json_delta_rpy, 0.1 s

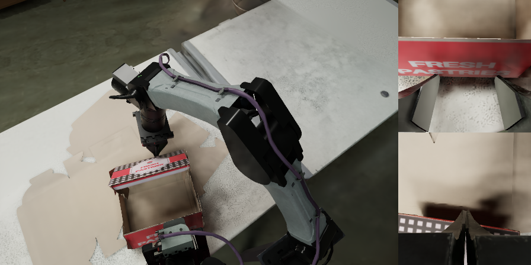R 393 -49 49, 6 16 -99, -27 -95 -17, 0. L 177 15 19, 83 -23 -50, -27 -96 -1, 78. Camera 99 -1 685, 39 -25 -89, -54 -84 0

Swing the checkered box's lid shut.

{}
